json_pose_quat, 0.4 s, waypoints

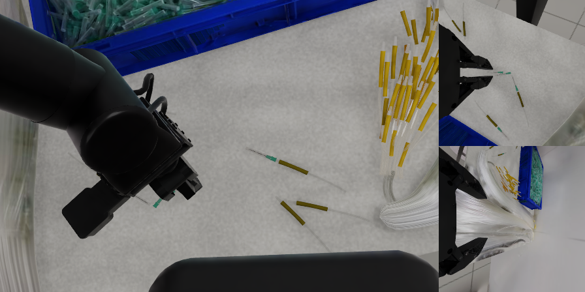R 266 -449 167, 75 30 -59, 38 -92 2, 103. L 245 188 19, 0 1 -100, 74 67 1, 19. Camera 144 -17 866, 17 18 -97, 4 -98 -17
{"right": {"position": [0.266, -0.449, 0.167], "rotation": [0.080, -0.873, -0.178, -0.447], "gripper": 0.103}, "left": {"position": [0.245, 0.188, 0.019], "rotation": [0.001, -0.405, -0.914, -0.004], "gripper": 0.019}}

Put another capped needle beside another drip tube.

{"left": {"position": [0.244, 0.187, 0.014], "rotation": [0.004, -0.404, -0.915, 0.001], "gripper": 0.000}}
